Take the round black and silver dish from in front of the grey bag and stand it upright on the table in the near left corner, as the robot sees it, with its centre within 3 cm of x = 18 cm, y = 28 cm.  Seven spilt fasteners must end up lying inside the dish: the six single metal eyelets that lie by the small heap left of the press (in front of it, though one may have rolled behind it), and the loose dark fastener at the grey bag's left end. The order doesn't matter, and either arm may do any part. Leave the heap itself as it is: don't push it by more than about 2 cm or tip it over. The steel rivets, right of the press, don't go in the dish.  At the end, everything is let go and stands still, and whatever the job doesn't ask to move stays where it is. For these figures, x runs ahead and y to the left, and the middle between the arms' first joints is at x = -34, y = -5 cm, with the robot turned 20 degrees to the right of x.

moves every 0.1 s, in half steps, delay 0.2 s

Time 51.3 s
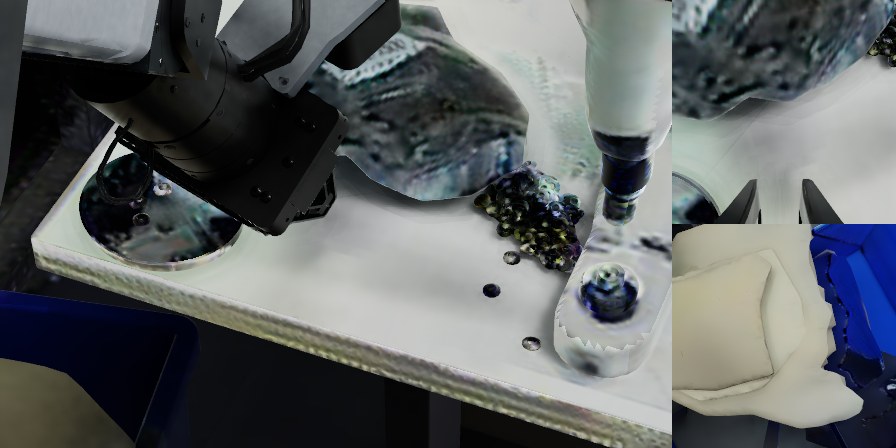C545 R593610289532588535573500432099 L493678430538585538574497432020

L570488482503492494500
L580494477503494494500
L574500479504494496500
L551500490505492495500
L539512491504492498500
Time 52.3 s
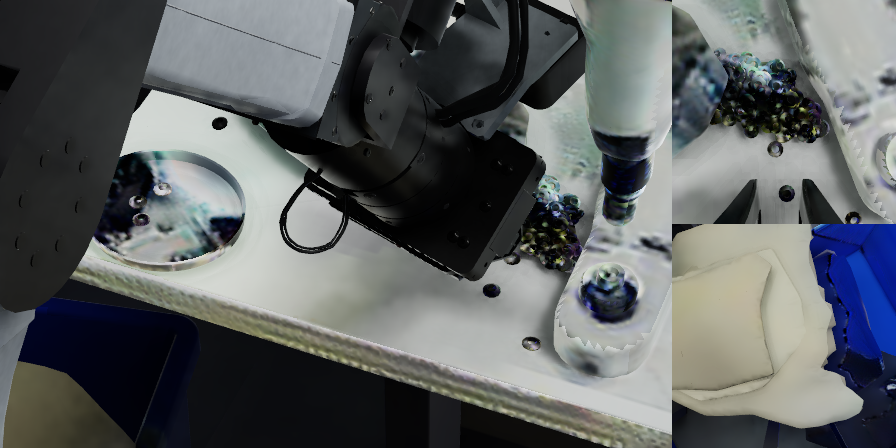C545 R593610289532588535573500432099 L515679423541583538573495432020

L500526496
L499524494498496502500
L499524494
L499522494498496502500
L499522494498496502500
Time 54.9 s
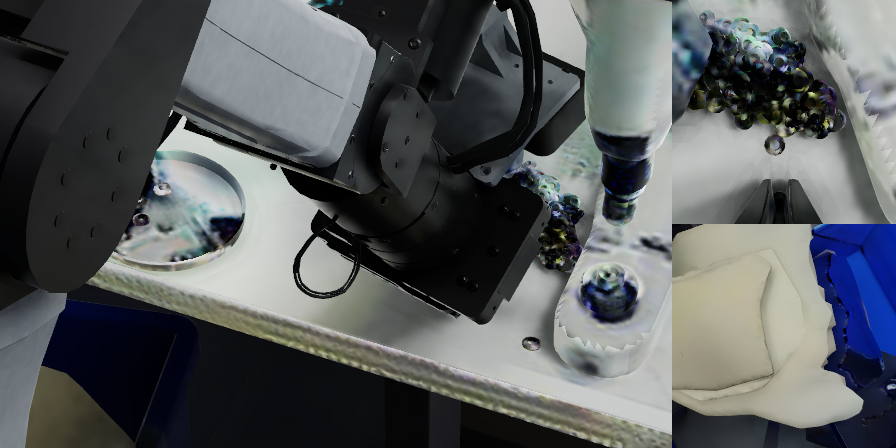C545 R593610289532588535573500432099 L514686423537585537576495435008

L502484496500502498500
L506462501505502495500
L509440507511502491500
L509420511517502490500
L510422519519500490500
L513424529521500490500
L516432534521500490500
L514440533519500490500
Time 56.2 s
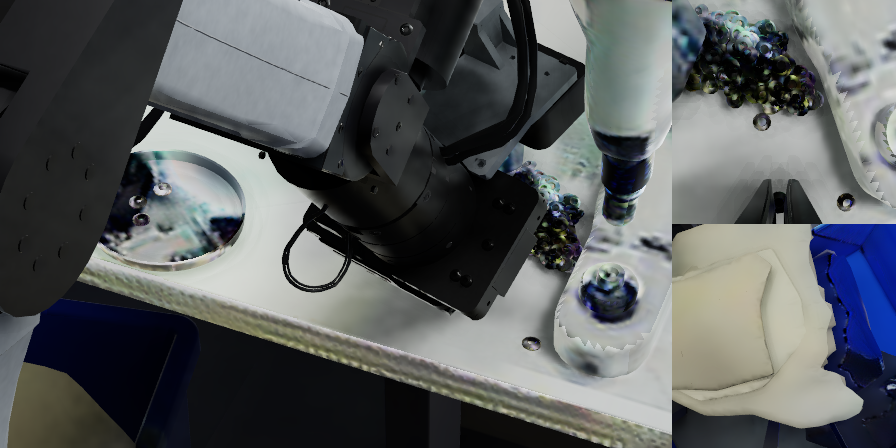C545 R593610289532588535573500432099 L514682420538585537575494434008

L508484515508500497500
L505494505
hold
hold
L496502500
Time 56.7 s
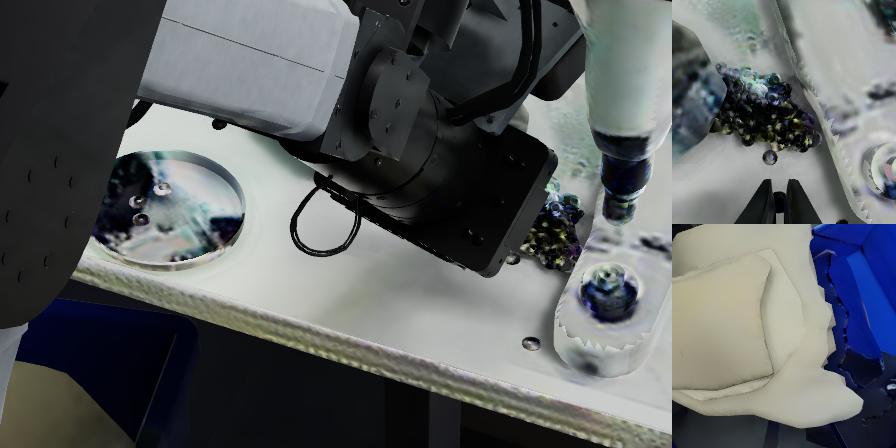C545 R593610289532588535573500432099 L516677424541581542575496434008

L498504500
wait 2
L498502500
L496504500
L498504500
L498502500
L473502507
L448500516
L424502523
L412502524500504500500
L419502515500508500500
L427502511502512500500
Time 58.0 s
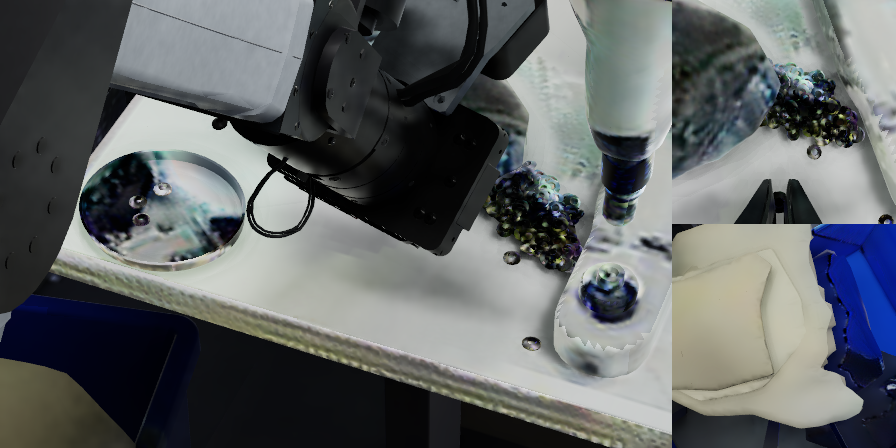C545 R593610289532588535573500432099 L508676428540580544577497436008

L426504507502514500500
L426506507502514500500
L422510507500514500500
L425512509500514500500
L442514505500514498500
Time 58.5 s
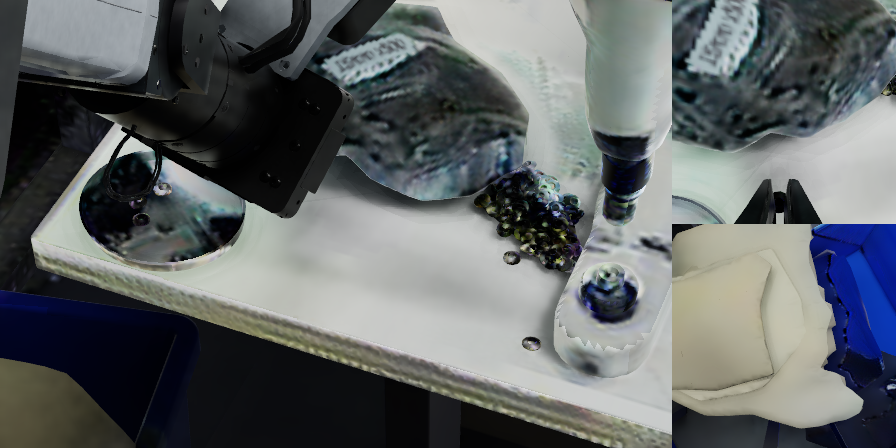C545 R593610289532588535573500432099 L491675435539579548577501436008

L451518508500514498500
L458526503496514496500
L464532500494512497500
L469540496492510497500
L479542492492510497500
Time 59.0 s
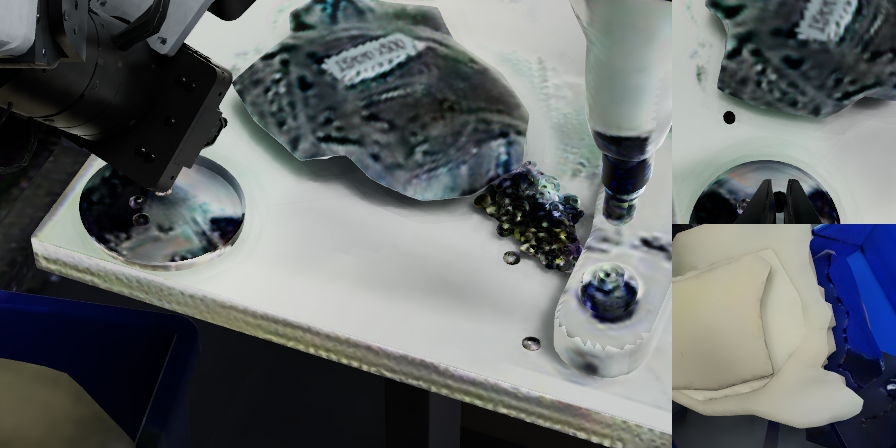C545 R593610289532588535573500432099 L477674440540577551575505434008

L485542492491508495500
L491538491491508495500
L497536488489506495500
L501538488489506495500
L504542485487504495500
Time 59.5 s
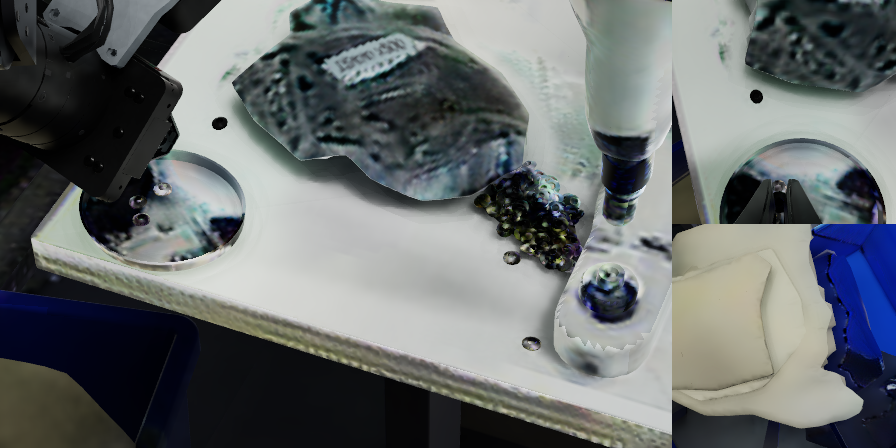C545 R593610289532588535573500432099 L472677441540577550574505432008

L504542483487504495500
L504542483487504495500
L504542483487504495500
L504538483487504495500
L502534484489504495500
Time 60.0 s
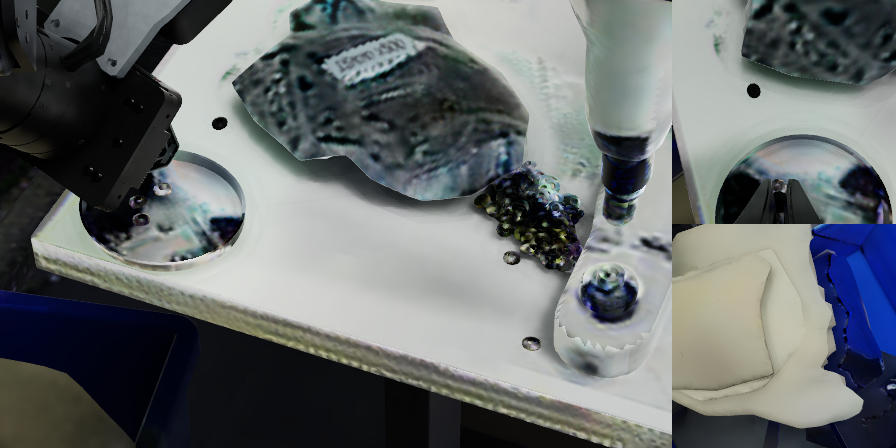C545 R593610289532588535573500432099 L472679441540578548573504432008

L502530486489504495500
L502528486489504495500
L502528486489504495500
L504530483489504495500
L502528484489502495500
L503518488494502497500
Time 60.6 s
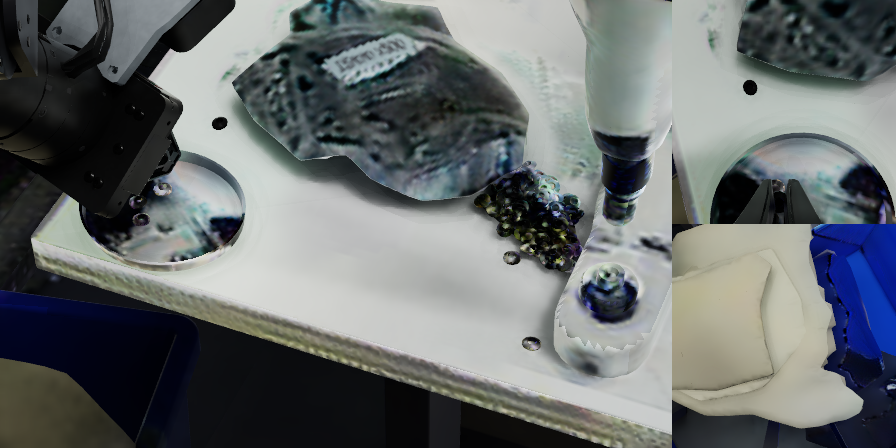C545 R593610289532588535573500432099 L472681440541578547573503431008

L501508492
L502504496
L500504496
L500504496
L500504496
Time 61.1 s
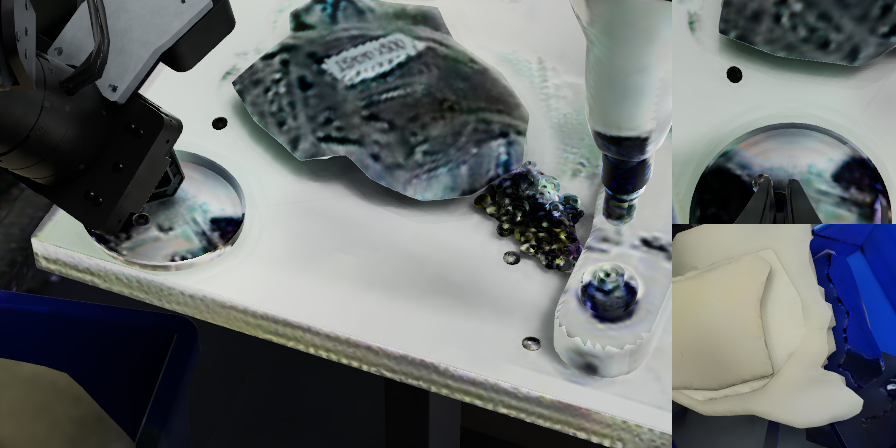C545 R593610289532588535573500432099 L472683439543579544572500430008

L500504496
L500504496
L500504496
hold
hold
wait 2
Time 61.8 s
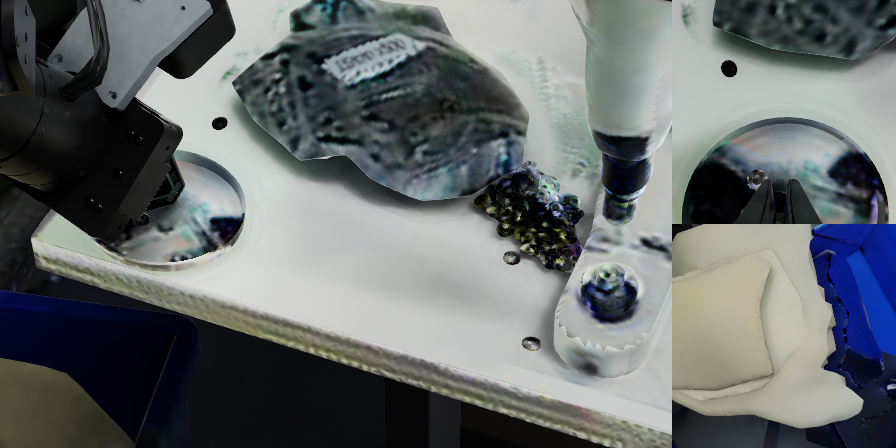C545 R593610289532588535573500432099 L472684438543579543572499430008

L499482506504500500513
L499466510508498499513
L500444514514500500509
L500422516520500500500
L521420512520500500500
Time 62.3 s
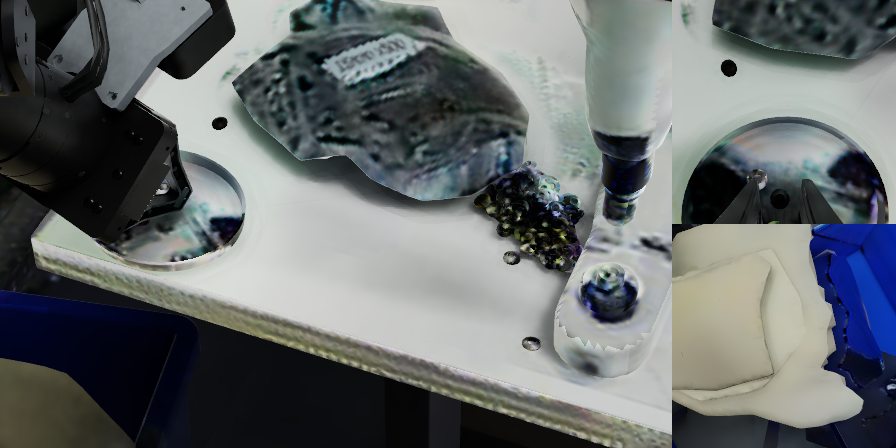C545 R593610289532588535573500432099 L472684438543579543572499430019

L545428503518500498500
L570452492514502496500
L589470486511504495500
L585472490511502493500
L580466499515498492500
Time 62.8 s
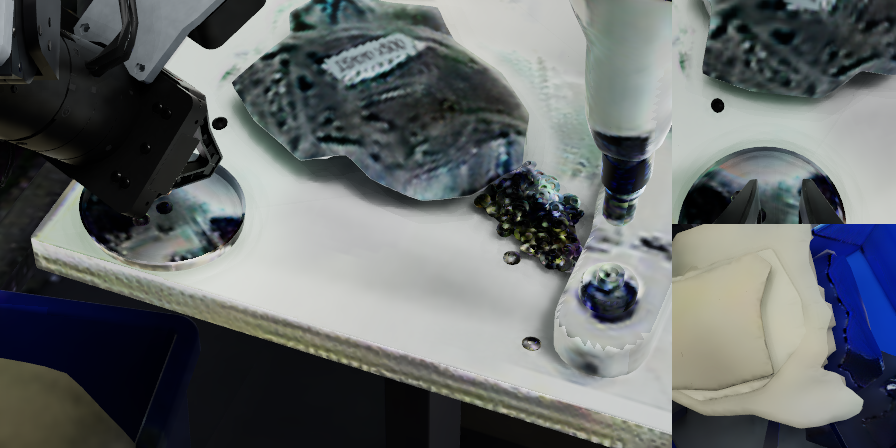C545 R593610289532588535573500432099 L479678437545576546570502428020

L579460503517498490500
L585458504519498490500
L563458509519496492500
L565460508519496492500
L569464506517496490500
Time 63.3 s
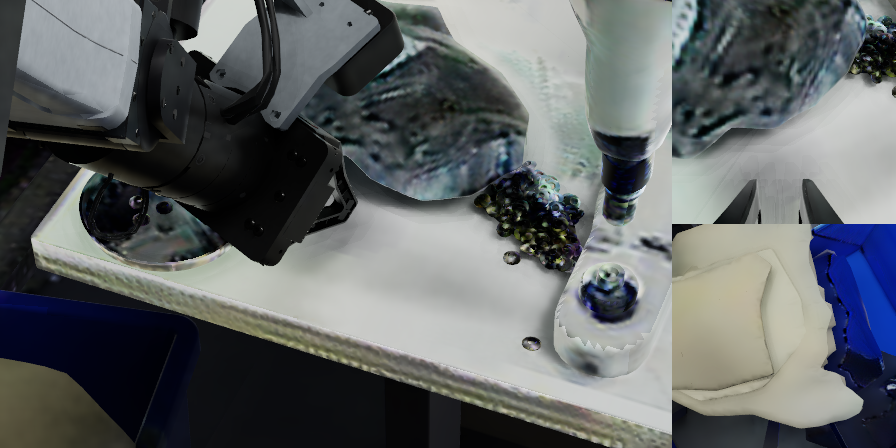C545 R593610289532588535573500432099 L496680431551575543566499425020

L571464506517496490500
L579472503515498490500
L575480503515496492500
L553484508511494495500
L543500507510492497500
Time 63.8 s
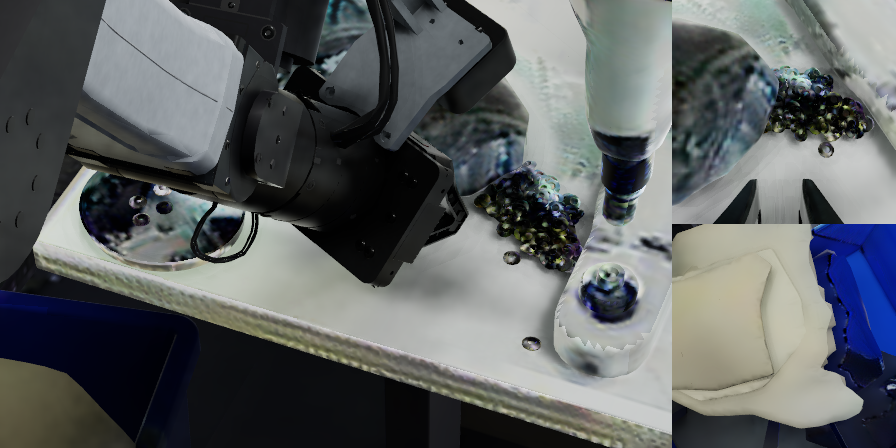C545 R593610289532588535573500432099 L511678428555570545563500422020

L535510508506490497500
L525510511506490497500
L515512508504492500500
L507512509502494500500
L503510510502494500500
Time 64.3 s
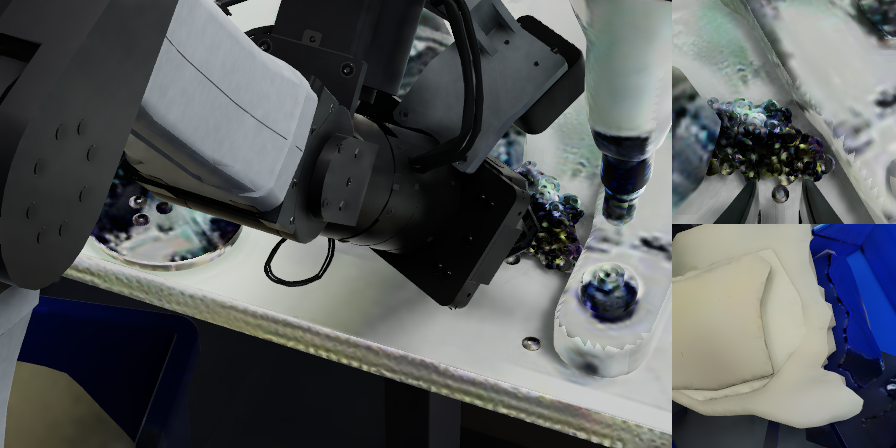C545 R593610289532588535573500432099 L518681427556569546564500423020

L503512508
L503510508502494502500
L503506508
L503508508502496502500
L503508508
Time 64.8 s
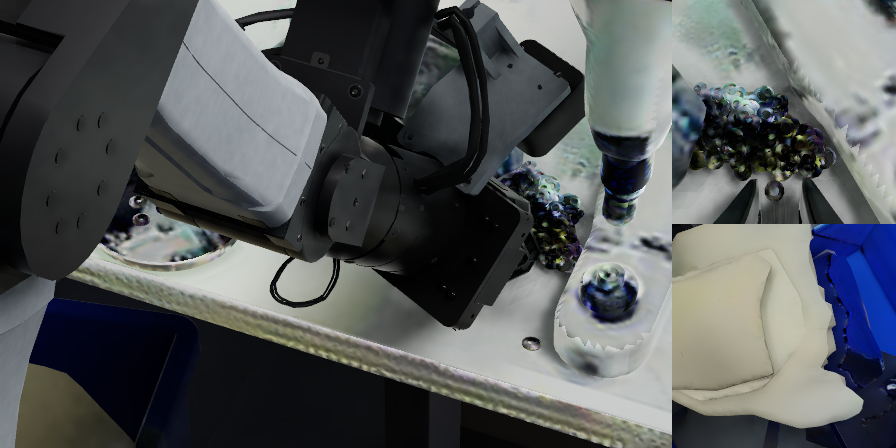C545 R593610289532588535573500432099 L517685427554571545564499423020

L503506508502496500500
L505504507
L505504505
L505504505
L504504504
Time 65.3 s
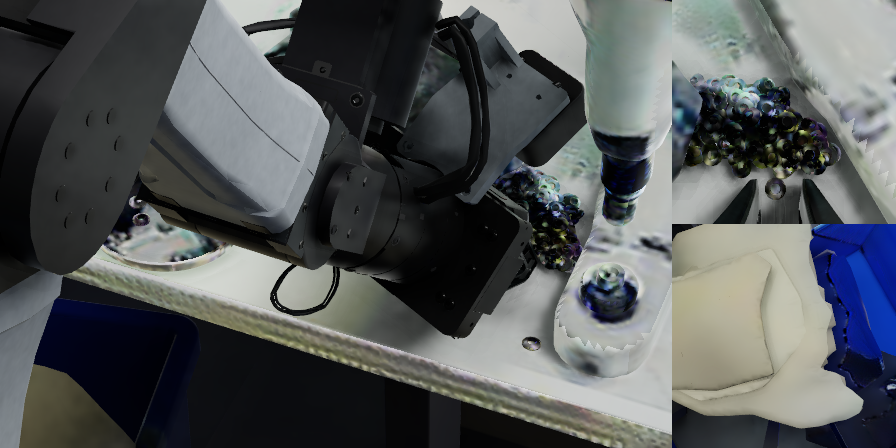C545 R593610289532588535573500432099 L517686427554571545565499424020

L502504504
L502504504
L502504502
L502504502
hold
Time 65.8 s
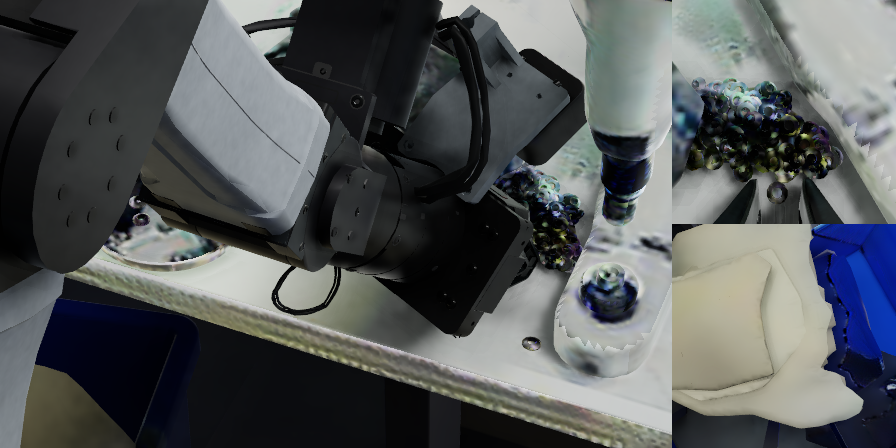C545 R593610289532588535573500432099 L518686427554571546565500424020

hold
hold
L498504498
L498504498
hold
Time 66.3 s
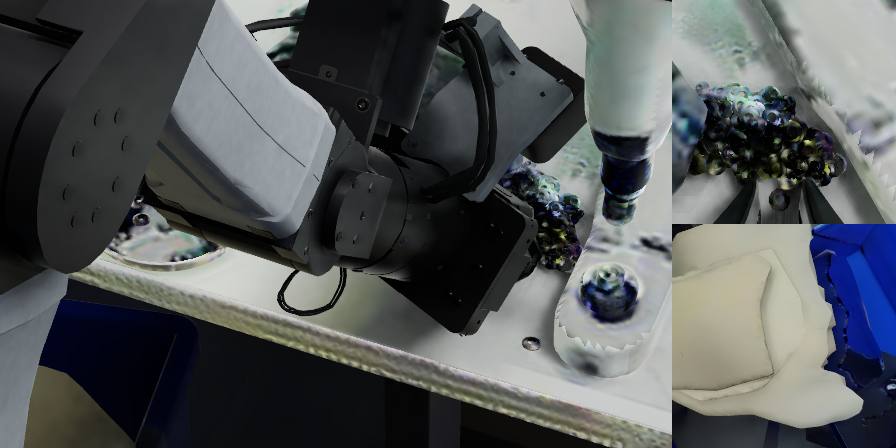C545 R593610289532588535573500432099 L518686428554570547566500425020

L498504498498500502489
L498504498498500502489
L500504496496500500491
L500504496
L500504496
L500502496
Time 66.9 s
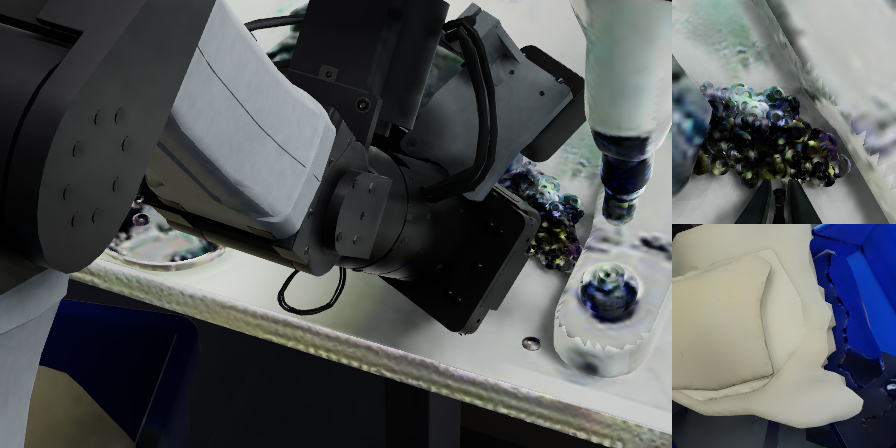C545 R593610289532588535573500432099 L518686428553570548566501425008

L502482500502502498500
L506460503505502495500
L507440507511502495500
L509420511515502492500
L510420513515502492500
L512422517519502490500
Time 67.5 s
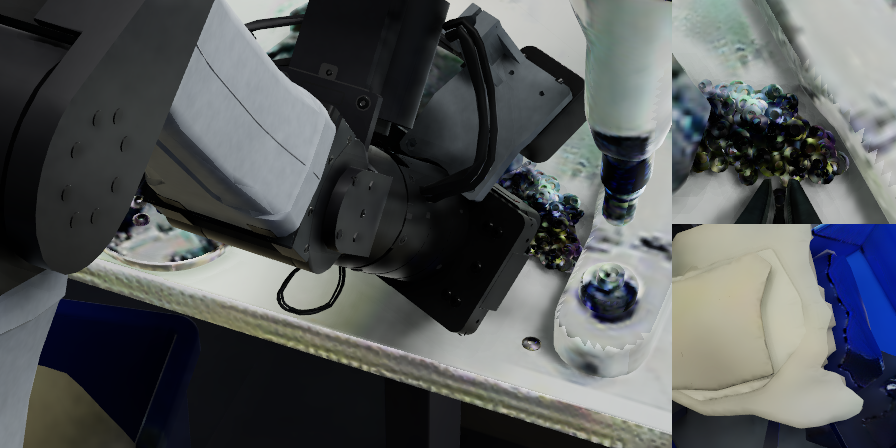C545 R593610289532588535573500432099 L517686427553571547566500425008

L512430521519502490500
L512434521519502490500
L512436521519502490500
L512434521519502490500
L512440519517500490500
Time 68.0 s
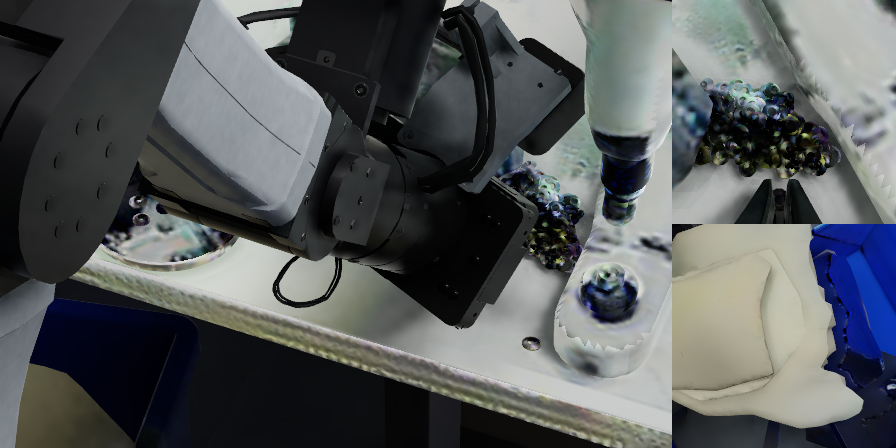C545 R593610289532588535573500432099 L517684427552571546566500425008

L510456517513500492500
L507476511509500495500
L503494508
L502498504
hold
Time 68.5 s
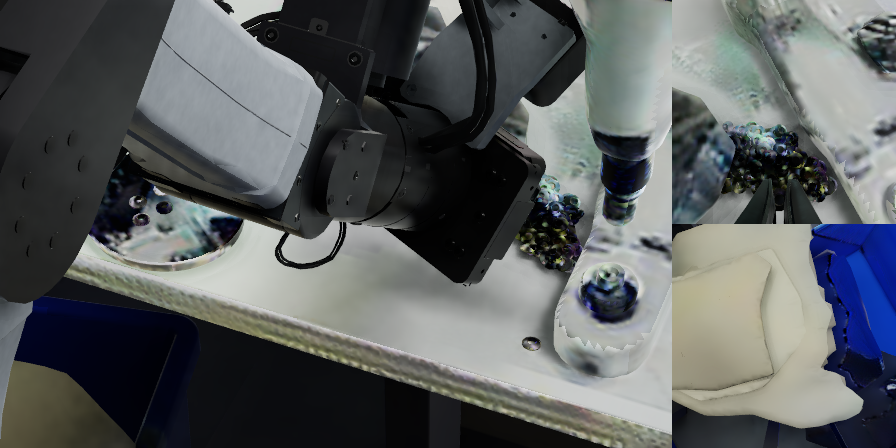C545 R593610289532588535573500432099 L519676429555565551566503425008

hold
L500504500
L500504500
L498504500
L500504500
L500504500
L498504500
L498504500
L473504497
L445504494498502502500
L421504493498508502500
L403498497498512504500
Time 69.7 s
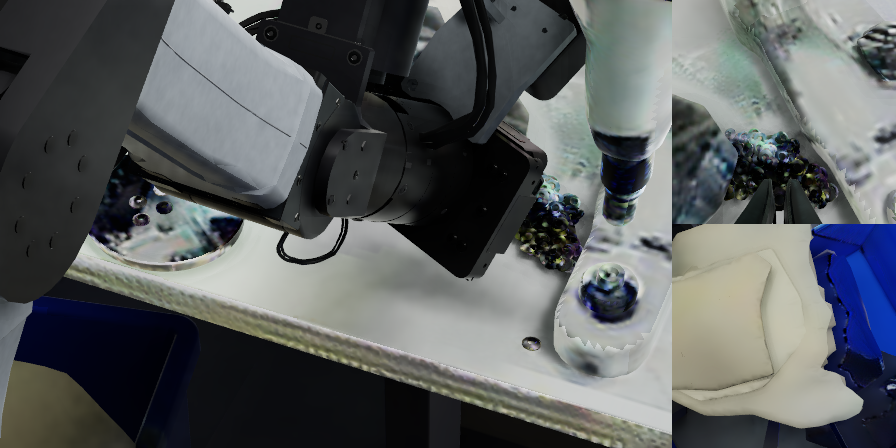C545 R593610289532588535573500432099 L518676429556565552566503425008

L411492496498516504500
L417496494499524506500
L420500491497528506500
L421498495497530506500
L420498501496530504500
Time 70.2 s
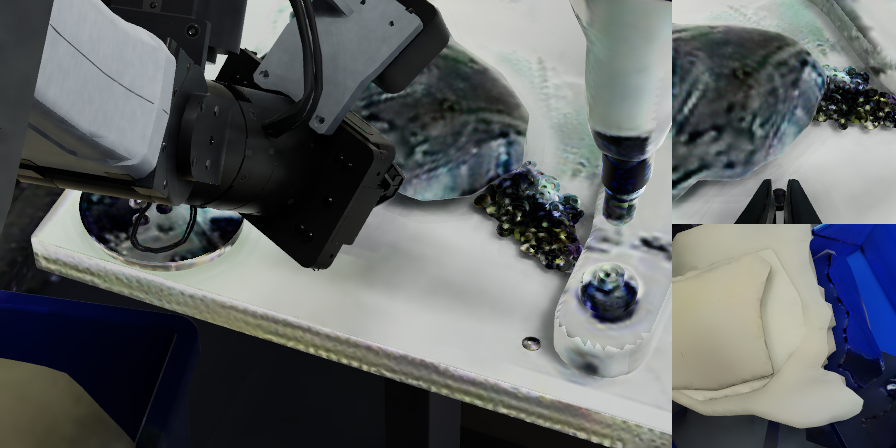C545 R593610289532588535573500432099 L500677432556566549564502423008

L421508497495532505500
L438522489490530503500
L445536480486528504500
L455538475486526502500
L459532479488522501500
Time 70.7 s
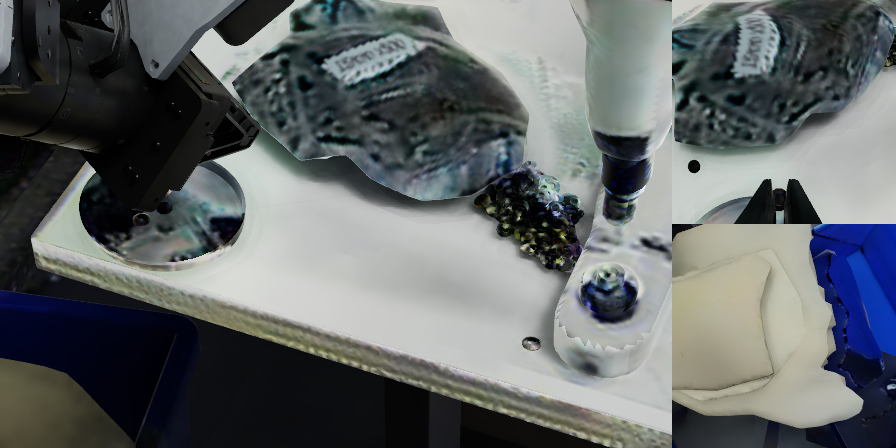C545 R593610289532588535573500432099 L482673437559567545555507417008

L464532482490518499500
L474532481490516499500
L482534482490514497500
L488528481490510497500
L493528479487508495500
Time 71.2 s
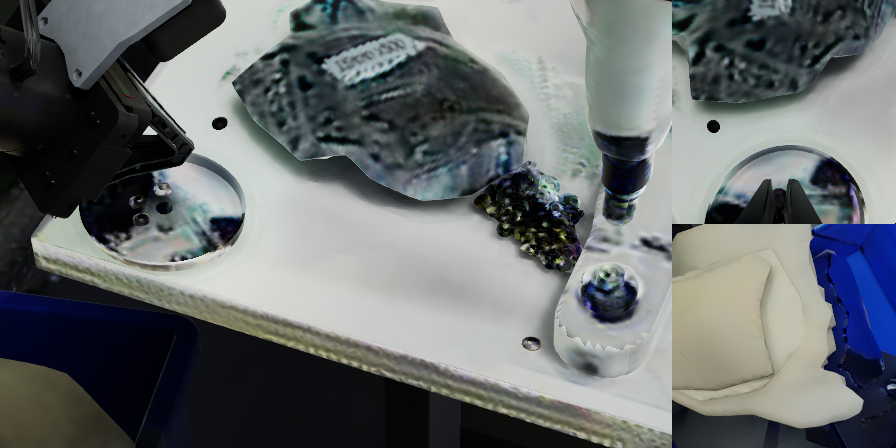C545 R593610289532588535573500432099 L474676438561569538547507412008

L497530478487506495500
L499532478487504495500
L500530480487504495500
L500530480487504495500
L499532478485504496500
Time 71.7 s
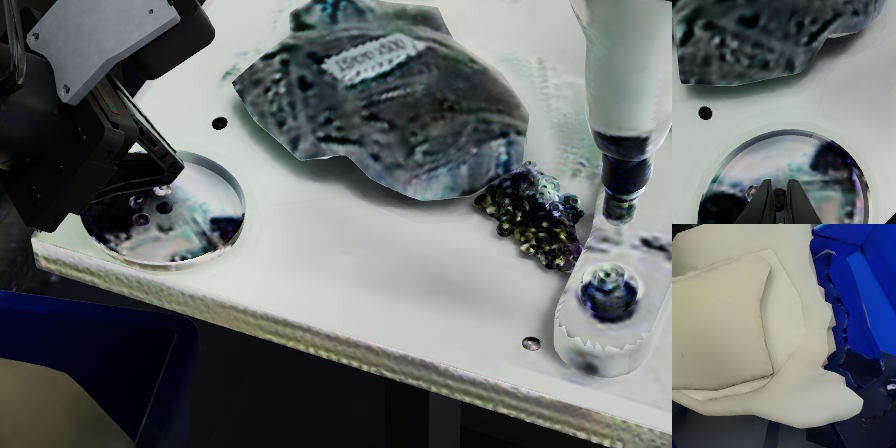C545 R593610289532588535573500432099 L473679438562570535545505411008

L500528480487502495500
L500522482489502495500
L500518484491502495500
L498518484491502495500
L500518484491502495500
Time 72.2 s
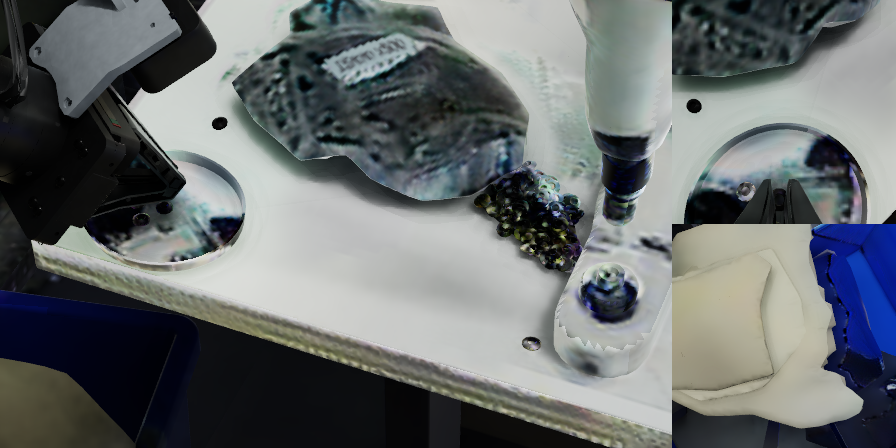C545 R593610289532588535573500432099 L473681437562571534545503411008

L500518484491502495500
L500516484491502495500
L500512486492502497500
L501506490
L501502494
hold
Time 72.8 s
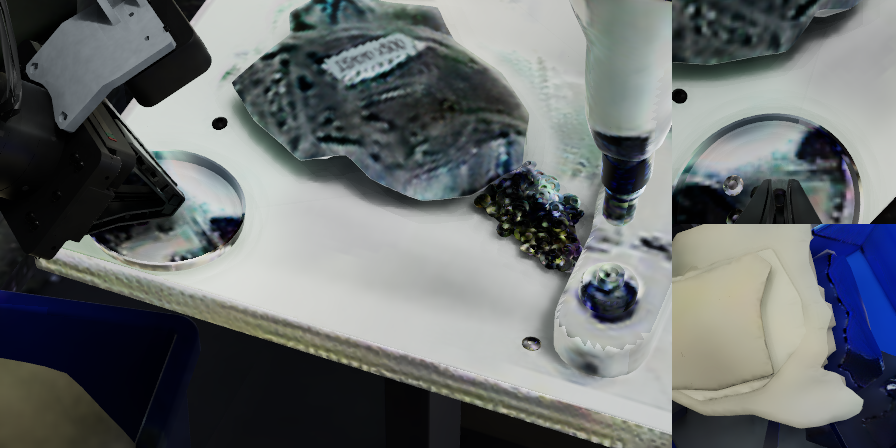C545 R593610289532588535573500432099 L473683435564571531544499410008

hold
hold
L498498504
L498498504
hold
hold
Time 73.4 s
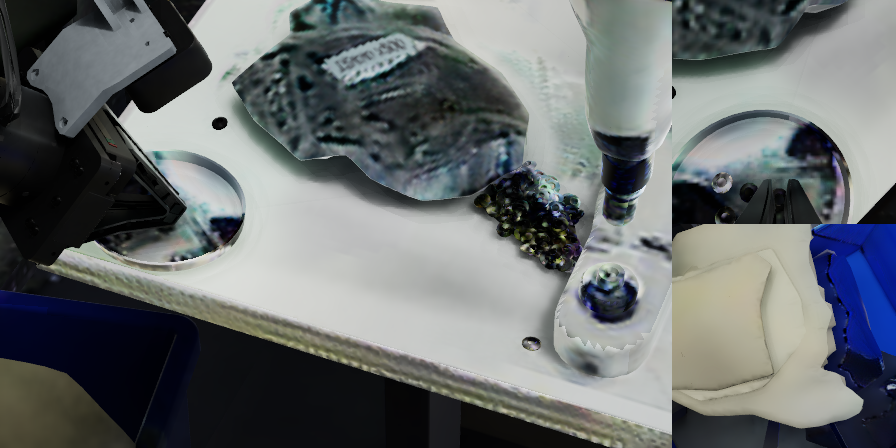C545 R593610289532588535573500432099 L473683434564571529544498410008

hold
hold
L498486504506500501513
L499470508510500501513
L499448512514500502509
L498426514520500502500
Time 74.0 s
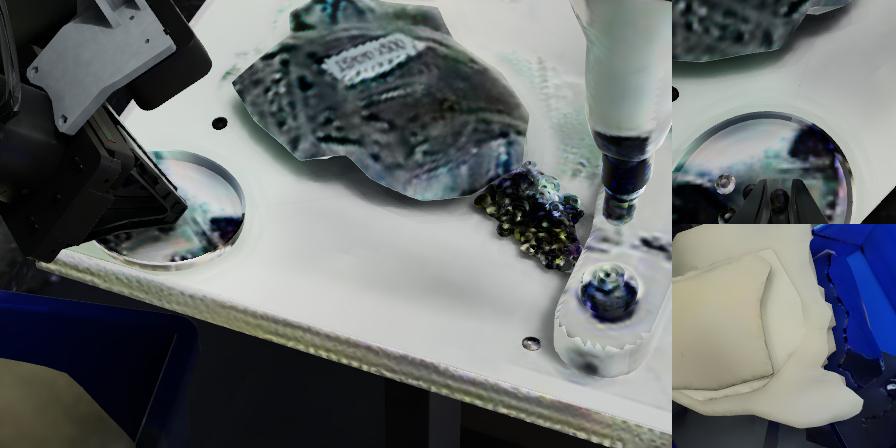C545 R593610289532588535573500432099 L473683435564571530544498410015

L519424504520502502500
L539430491518504500500
L565452470511508495500
L583476456505512491500
L585484456503512490500
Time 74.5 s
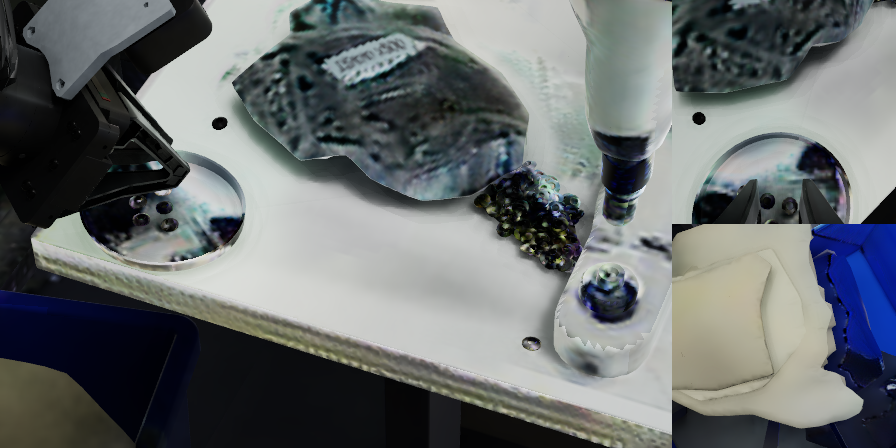C545 R593610289532588535573500432099 L475676435564569534543505410020

L582482460505514487500
L580476464506514485500
L584474464508516483500
L565474474509510487500
L567476472509510487500
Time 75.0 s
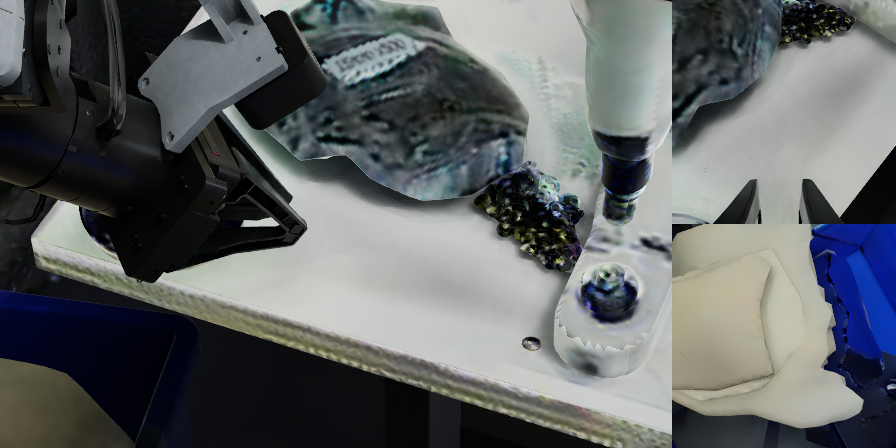C545 R593610289532588535573500432099 L490678426571566524533500406020

L571478470509512487500
L577480467508514485500
L584486464508514485500
L581492466506510485500
L563494474505506487500
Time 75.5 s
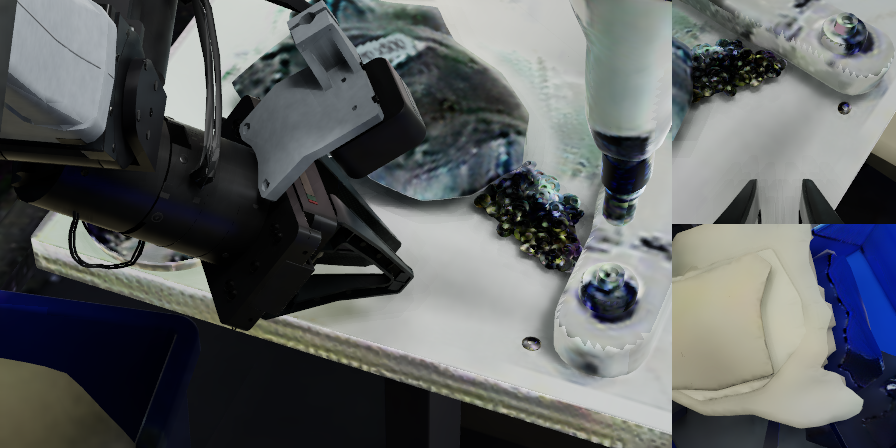C545 R593610289532588535573500432099 L504680419577561517524498403020

L552498482505502491500
L543504487505500493500
L537512486
L527520491
L521524493
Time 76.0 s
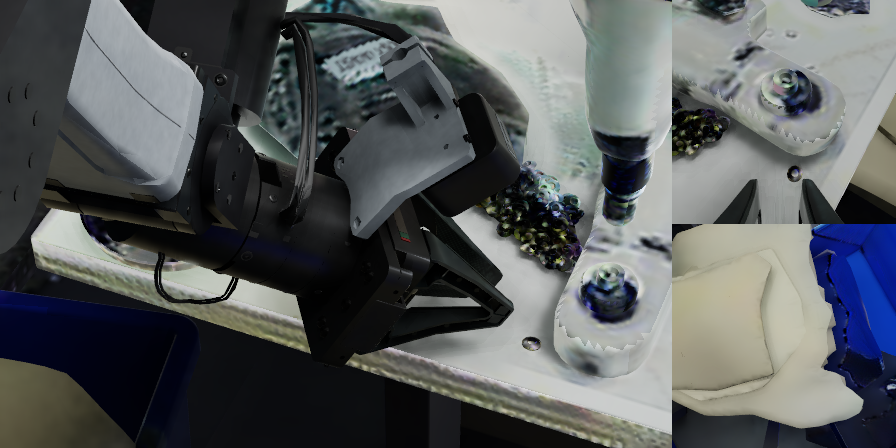C545 R593610289532588535573500432099 L515680414581557514518498402020

L512520499
L508518499502494502500
L508516501502494502500
L506516499502496504500
L506518499
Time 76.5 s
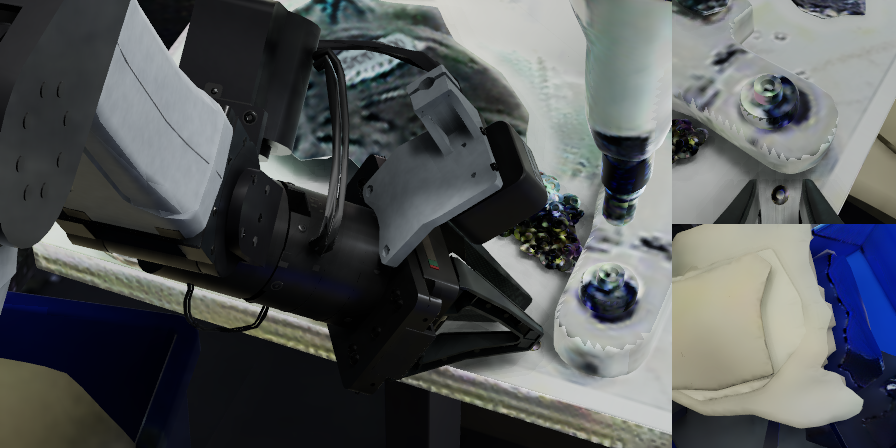C545 R593610289532588535573500432099 L518683413582555514518498402020

L504518500
L506516499
L506514499
L506512499
L504510500
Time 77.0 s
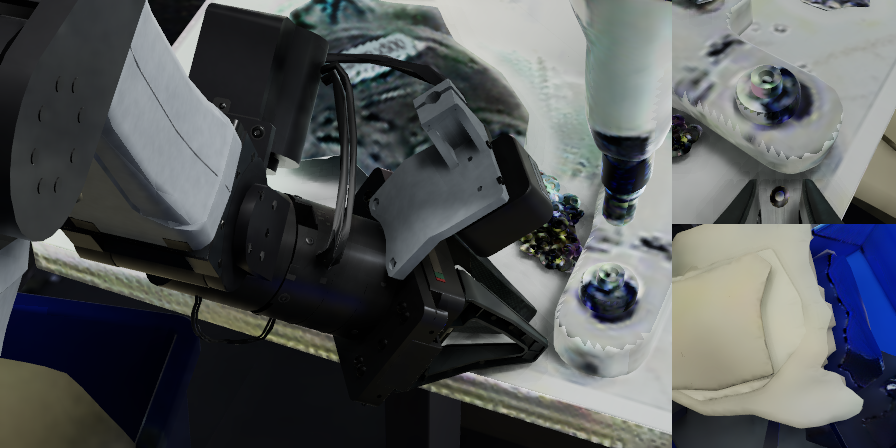C545 R593610289532588535573500432099 L519685413582555513518498402020

L502510500
L502508500
L502508498
L502508498
L502506498
L502506498
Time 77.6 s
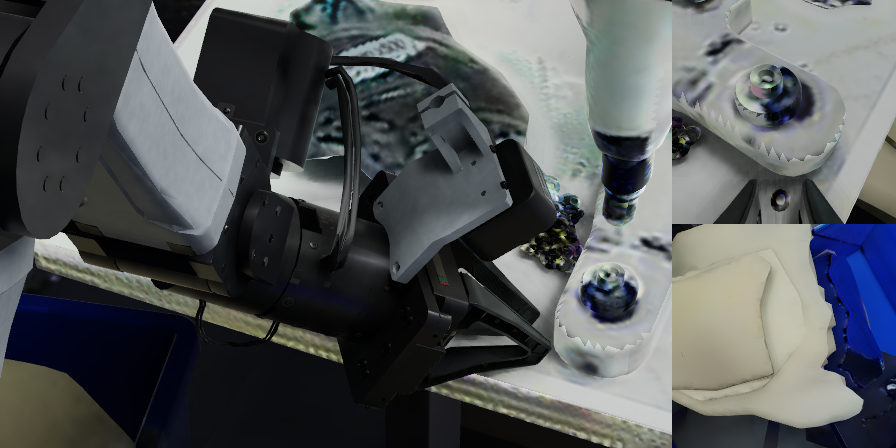C545 R593610289532588535573500432099 L519686413582555514518499402020

L500506498
L498506496
L498506496
L498506496
L498506496
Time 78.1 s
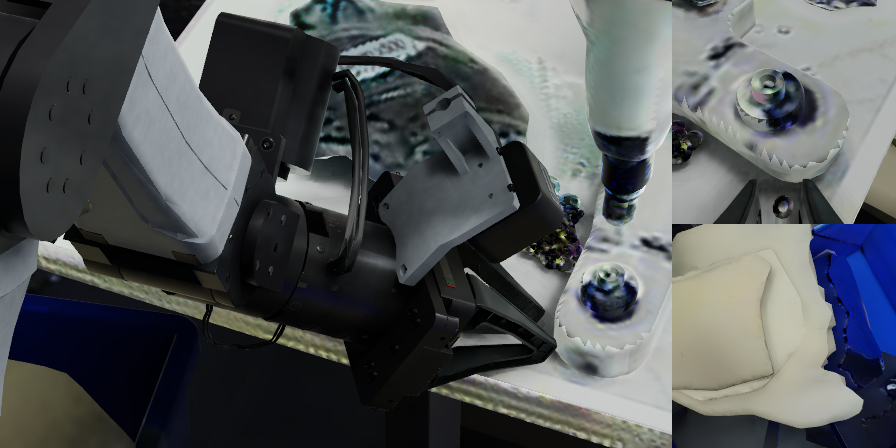C545 R593610289532588535573500432099 L520686413582555516519500402020

L496506496
L496506496496498502489
L497506494496498502489
L497506494496498500491
L497506492
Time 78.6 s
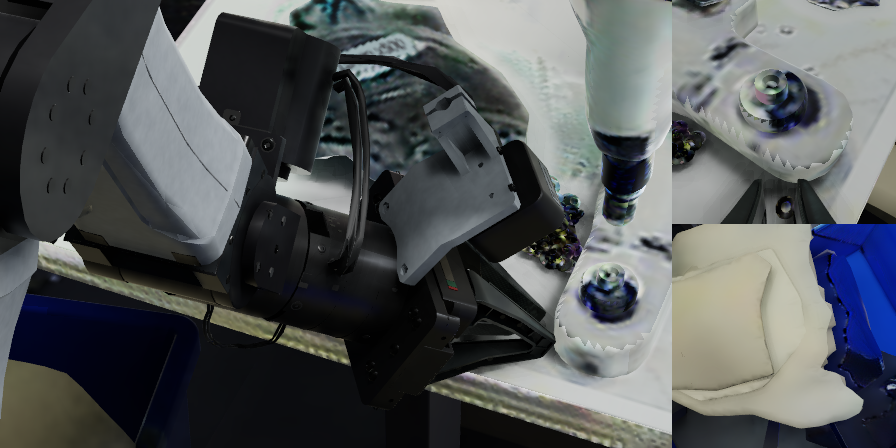C545 R593610289532588535573500432099 L520686414582555517519501402012

L499504492
L499504492
L500484496500502500500
L502464502506502497500
L503444506511502495500
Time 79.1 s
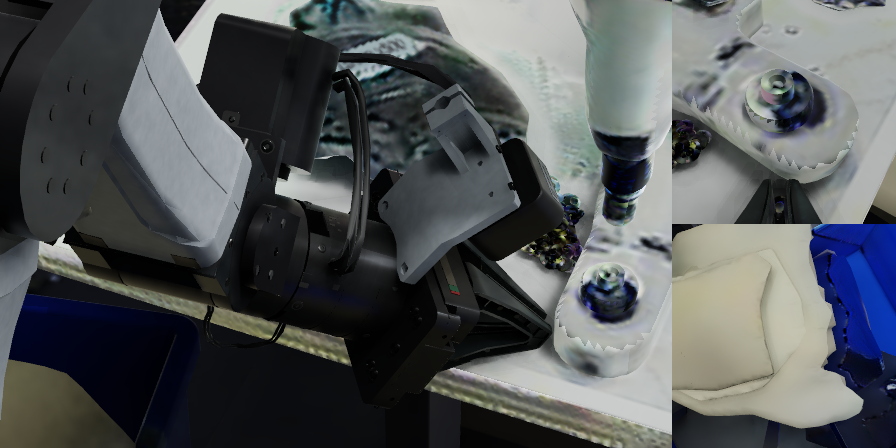C545 R593610289532588535573500432099 L520686414582555518520501402008

L508426515519502492500
L511428525523502489500
L514432531525502489500
L513444529523504489500
L513448529521504490500
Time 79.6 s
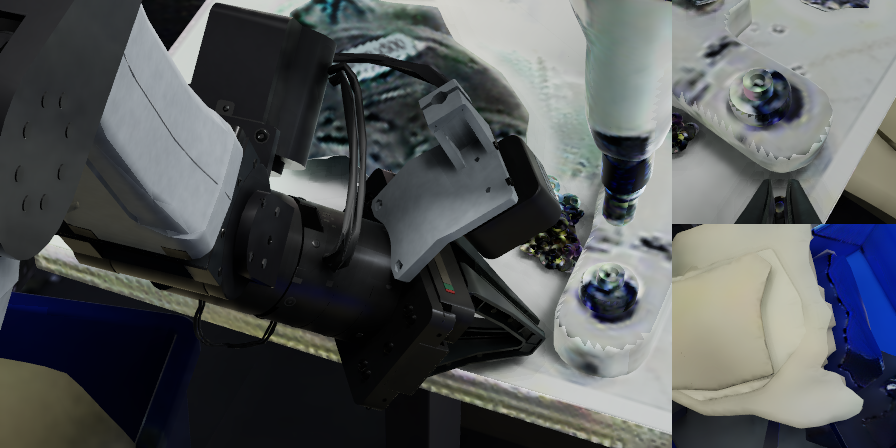C545 R593610289532588535573500432099 L519684411580557516521499402008

L513448529521504490500
L513446529523504489500
L513448529523504489500
L513454527519504490500
L510468519513504492500
